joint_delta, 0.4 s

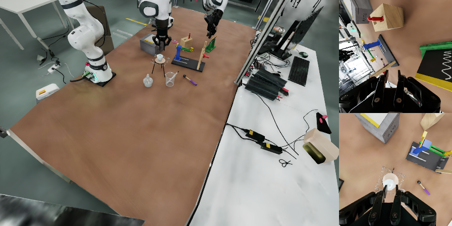R joints 4 -10 35 -139 9 132 -88, 361 -218 227, -1 4 -100, 86 51 2, 30. L joints 0 22 -9 -117 -62 128 -117, 584 286 169, 2 -75 -66, 44 60 -67, 33. Camera 860 -1147 876, -22 54 -81, 89 46 7

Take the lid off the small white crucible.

R498484499482487496495499 L489404504387589565573501
